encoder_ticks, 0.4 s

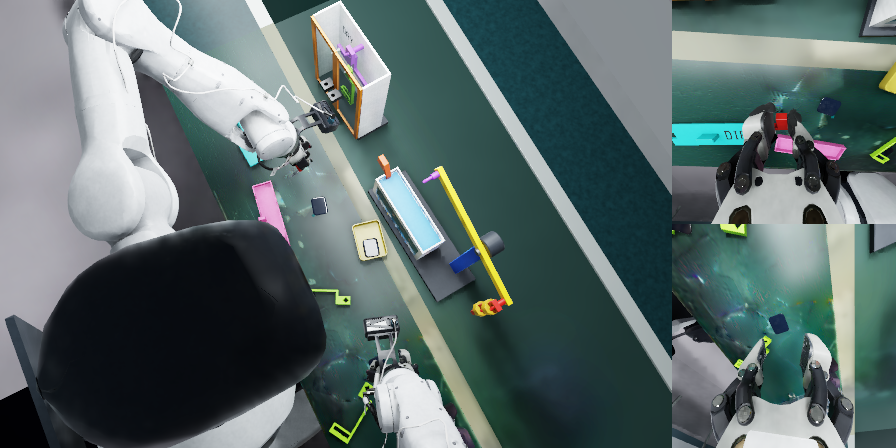R joints 40 -55 -69 -129 -1 9 24, 270 -162 107, 9 24 -97, 95 -32 0, 50. L joints 153 14 -120 -122 -21 38 -19, 313 352 88, 29 2 -96, 7 -100 0, 15. Camera 187 -75 1213, 10 21 -97, 90 -45 0
2498,1424,1263,577,2042,2148,2316,50,3793,2211,687,663,1813,2481,1831,15

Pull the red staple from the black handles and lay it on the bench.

2498,1424,1263,577,2042,2148,2316,49,3864,2404,635,780,1634,2446,1735,0
